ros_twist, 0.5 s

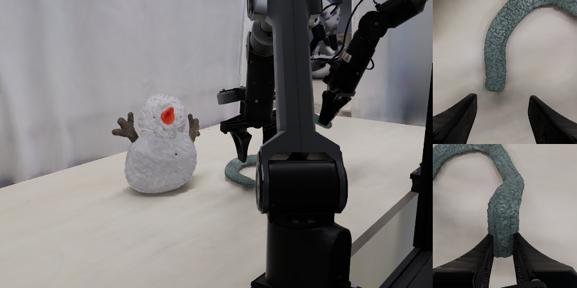R 248 -244 134, 39 7 -92, 20 -98 1, 19. L 313 -56 82, 16 -13 -98, -37 -93 6, 54. Camera -272 784 370, 61 -75 -26, -77 -63 0

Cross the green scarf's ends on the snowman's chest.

right_twist: {linear: {x: 0.000, y: 0.000, z: 0.000}, angular: {x: 0.00, y: 0.00, z: 0.00}}
right_gripper: {position: 0.000}
left_twist: {linear: {x: 0.001, y: 0.008, z: -0.002}, angular: {x: 0.09, y: 0.02, z: 0.03}}
left_gripper: {position: 0.055}
